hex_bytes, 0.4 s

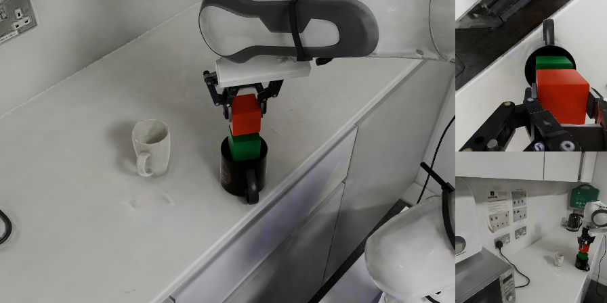R 31 659 733, 1 100 0, -98 1 -20, 50. Camera 839, 0 72 70, 100 0 0

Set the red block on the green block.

80A7F783B800800800E2F
